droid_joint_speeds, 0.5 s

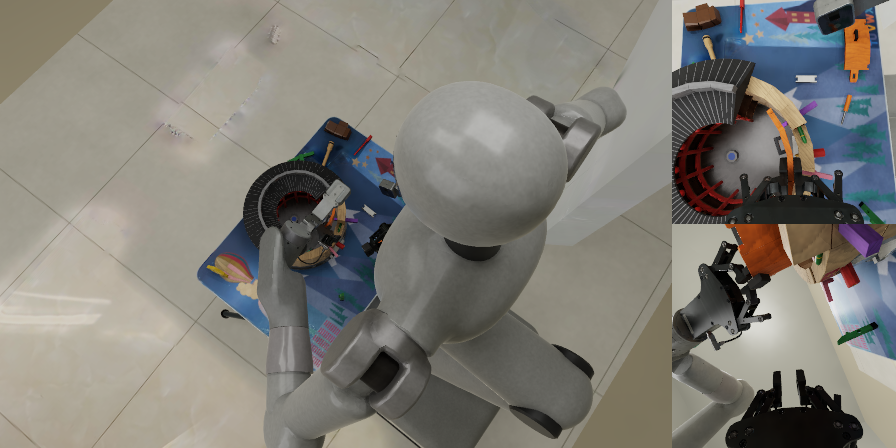R joints -11 45 -59 -82 111 24 42, 167 -28 162, 32 94 -12, -35 0 -94, 16. L joints -14 29 53 -101 17 39 -53, 283 -5 149, 5 -50 -86, -100 -4 -3, 6. Camera 14 285 1431, 19 -23 -95, -78 -63 0

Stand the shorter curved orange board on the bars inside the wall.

[0.00, 0.00, 0.00, 0.00, 0.00, 0.00, 0.00, 0.78, 0.03, -0.03, 0.00, 0.07, 0.00, -0.01, 0.03, 1.00]
